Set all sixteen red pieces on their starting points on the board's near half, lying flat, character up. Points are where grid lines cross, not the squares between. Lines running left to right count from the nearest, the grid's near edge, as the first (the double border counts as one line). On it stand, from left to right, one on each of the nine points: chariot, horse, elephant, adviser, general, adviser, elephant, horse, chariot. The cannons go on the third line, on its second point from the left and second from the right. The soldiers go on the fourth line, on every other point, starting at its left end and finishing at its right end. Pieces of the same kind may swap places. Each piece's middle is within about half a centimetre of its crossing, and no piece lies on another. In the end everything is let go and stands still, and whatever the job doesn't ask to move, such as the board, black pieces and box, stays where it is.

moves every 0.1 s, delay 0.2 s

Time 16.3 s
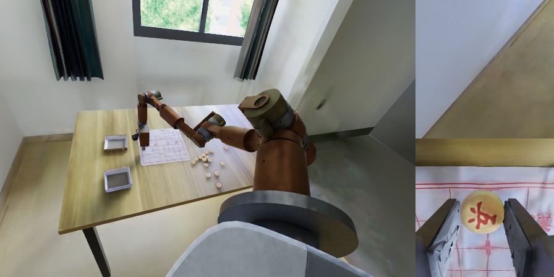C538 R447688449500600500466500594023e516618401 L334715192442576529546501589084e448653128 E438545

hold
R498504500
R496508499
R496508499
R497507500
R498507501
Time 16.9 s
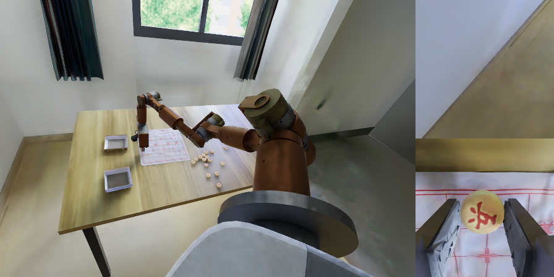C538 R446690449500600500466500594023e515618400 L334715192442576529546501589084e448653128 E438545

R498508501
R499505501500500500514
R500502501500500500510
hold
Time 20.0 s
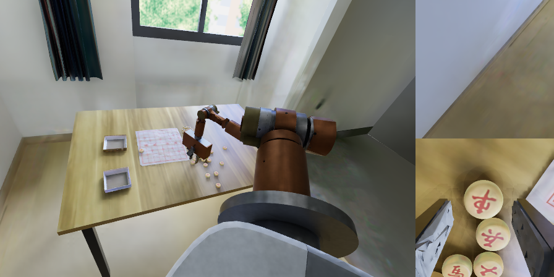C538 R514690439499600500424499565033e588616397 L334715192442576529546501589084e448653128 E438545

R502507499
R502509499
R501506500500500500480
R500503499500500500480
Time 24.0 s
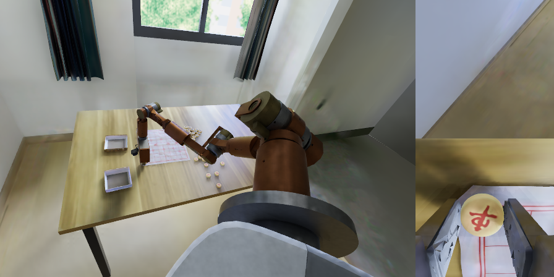C538 R452693427500600500466500594027e528630392 L334715192442576529546501589084e448653128 E438545

hold
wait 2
R500491500
R500481500
R509484498
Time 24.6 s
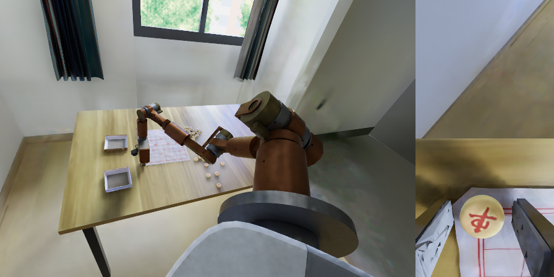C538 R452693427500600500466500594032e528630392 L334715192442576529546501589084e448653128 E438545

R518490497
R539494491
R558496487
R571499485
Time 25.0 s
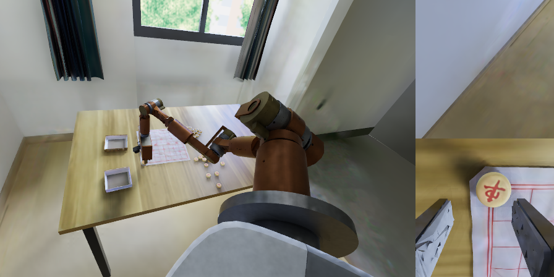C538 R457687426499600500465499594032e534630393 L334715192442576529546501589084e448653128 E438545

R573500484
R572501484
R573501484
R575502483
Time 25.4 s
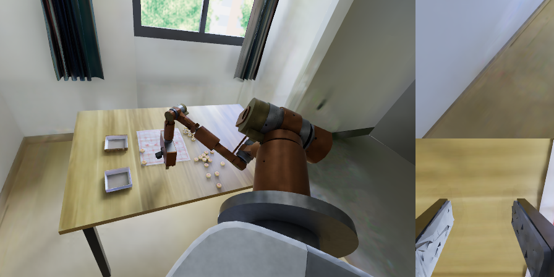C538 R485686419499600500466500594032e563631390 L334715192442576529546501589084e448653128 E438545

R574500483
R573500483
R574501482
R570502483
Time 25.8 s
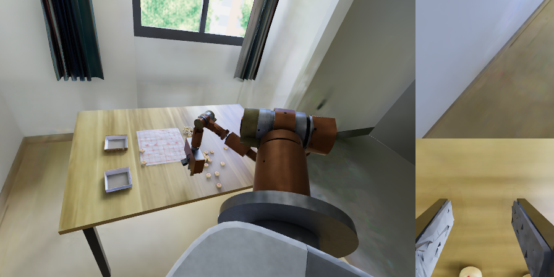C538 R516685413499600500466499594032e593625381 L334715192442576529546501589084e448653128 E438545

R570503483
R549505488
R529506493
R511508495
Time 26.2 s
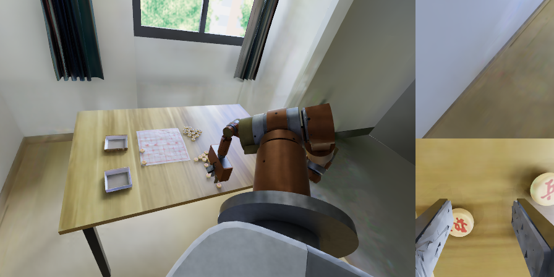C538 R544686407500600500466500594032e617613368 L333715192442576529546501589084e448653128 E438545

R501510497
R497506498
hold
hold
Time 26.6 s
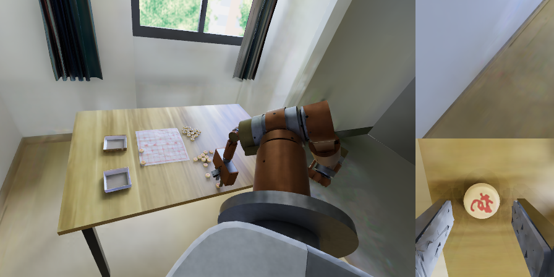C538 R548689405500600500466500594032e622611363 L334715192442576529546501589084e448653128 E438545

hold
R501507500
R501513500
R501512500
R499509500
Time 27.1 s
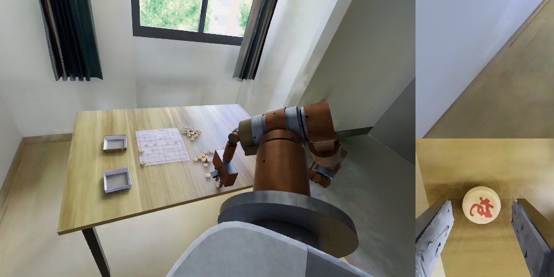C538 R548691405500600500466500594032e621612363 L334715192442576529546501589084e448653128 E438545

R499505500500500500480
R500502500500500500480
R500501500500500500490
R500500500500500500490
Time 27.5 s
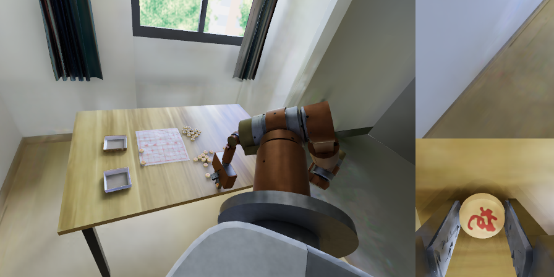C538 R548694405499600500466500594023e621613362 L334715192442576529546501589084e448653128 E438545

R500500500500500500490
hold
R500491500
R500481500
R492484503
R483489508
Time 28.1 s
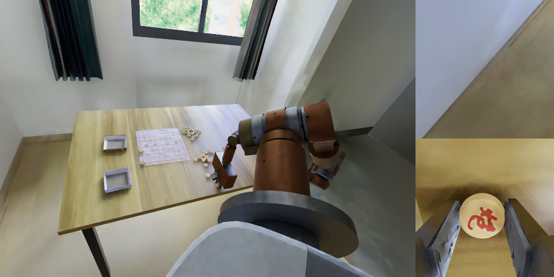C538 R548692405500600500466500594023e620613363 L334715192442576529546501589084e448653128 E438545

R461493517
R444496524
R435496528
R430496530
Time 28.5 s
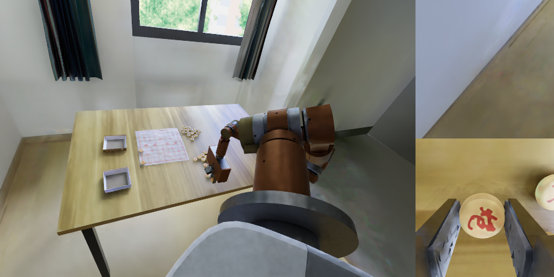C538 R537688409500600500466500594023e612616371 L334715192442576529546501589084e448653128 E438545

R429496531
R429497530
R429497529
R429496530
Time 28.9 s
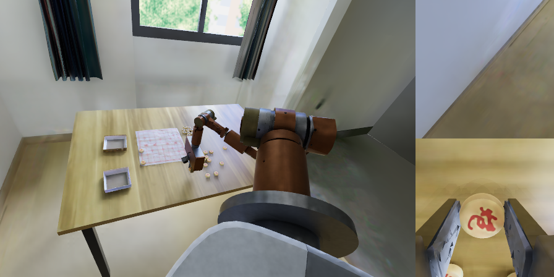C538 R509687421500600500466500594022e585625387 L334715192442576529546501589084e448653128 E438545

R429496530
R429496529
R432498527
R434498526
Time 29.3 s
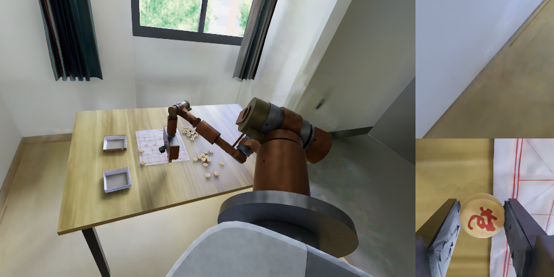C538 R480687434500600500466500594022e555627397 L334715192442576529546501589084e449653128 E438545

R453501518
R473504511
R484505505
R492507501
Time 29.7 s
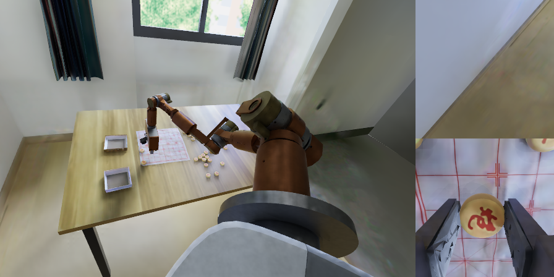C538 R457687443499600501466499594022e531624400 L334715191442576529546501589084e449653128 E438545

R496505499
R498503500
hold
hold
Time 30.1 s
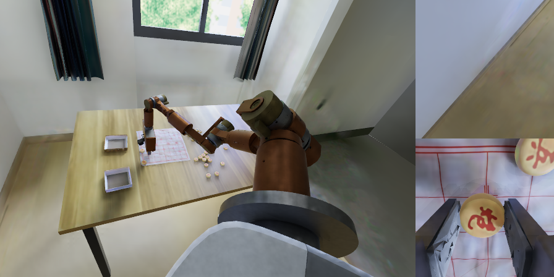C538 R455690444499600500466499594022e527623399 L334715191442576529546501589084e449653128 E438545

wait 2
R499502500
R498505500
R498507500
R498508501
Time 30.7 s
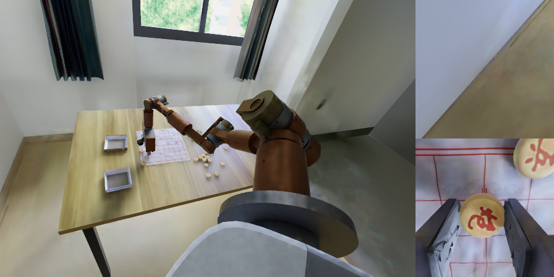C538 R454691444499600500466499594022e526623399 L334715191442576529546501589084e449653128 E438545

R499505501499500500514
R500502500500500500510
hold
hold
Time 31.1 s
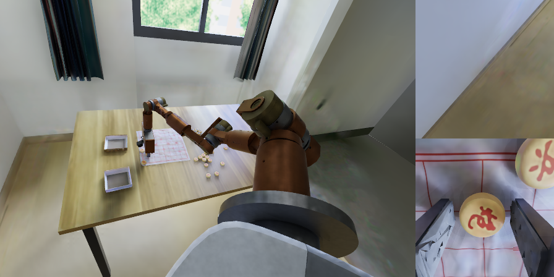C538 R454693444500600500466500594032e525623399 L334715191442576529546501589084e449653128 E438545

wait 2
R500491500
R500481500
R508485500
R516491501
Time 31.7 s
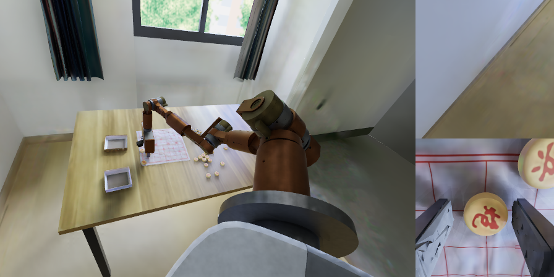C538 R454692444500600500466500594032e526623399 L334715191442576529546501589084e449653127 E438545

R536494500
R554496500
R563499500
R568501499
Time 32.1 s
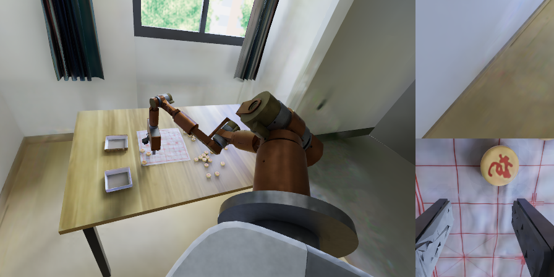C538 R464687444499600500466500594032e536624400 L334715192442576529546501589084e449653128 E438545

R568500499
R567500500
R569501499
R569502499
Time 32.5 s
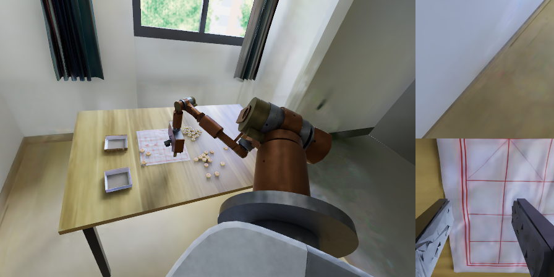C538 R491686444499600500466500594032e563623400 L334715192442576529546501589084e448653128 E438545

R569502499
R569501498
R568500498
R569502498
